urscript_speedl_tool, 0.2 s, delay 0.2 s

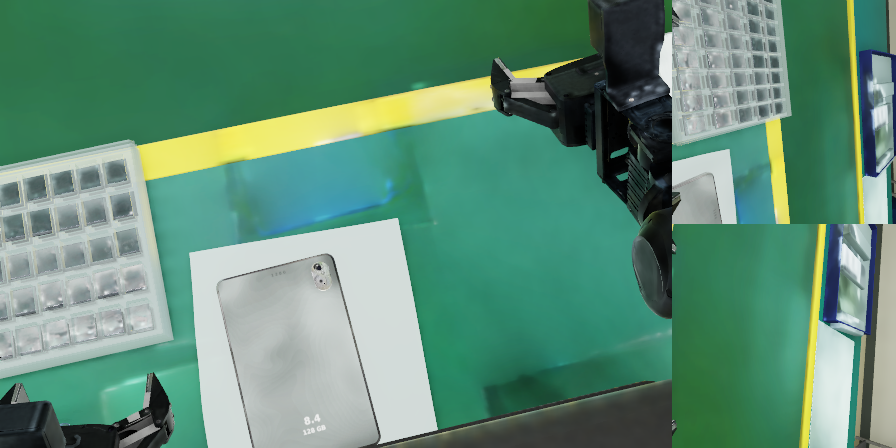R 200 746 366, -25 56 79, 95 -3 32, 107. L -215 762 57, -6 59 81, 100 0 7, 107. Camera 907, 0 97 25, 100 0 0

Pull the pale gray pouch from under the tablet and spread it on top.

speedl(in_tool([-0.066, -0.064, -0.043, -0.06, -0.24, 0.05]), a=5) # right
rq_move(26) # right
speedl(in_tool([-0.011, 0.035, 0.008, -0.17, -0.10, 0.18]), a=5) # left
rq_move(11) # left
